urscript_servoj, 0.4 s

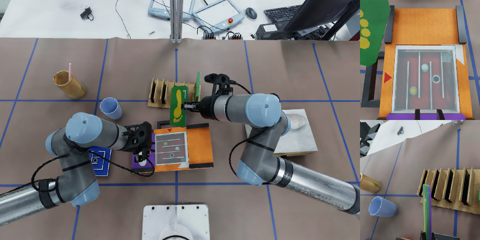R joints 31 -62 103 -48 98 74, 468 -38 219, 37 58 -73, 18 -81 -55, 7. L joints -27 -112 -103 -127 -113 6, 342 94 114, 2 -46 -89, -100 -5 0, 27. Camera 191 -3 820, 35 -2 -94, -2 -100 2
servoj([0.5373, -1.0810, 1.7931, -0.8326, 1.7062, 1.2856]) # right
rq_move(233) # right
servoj([-0.4644, -1.9550, -1.8023, -2.2125, -1.9724, 0.0984]) # left
rq_move(175) # left

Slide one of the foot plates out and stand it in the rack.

servoj([0.6825, -0.9438, 1.8474, -1.2682, 1.8878, 1.2049]) # right
rq_move(255) # right
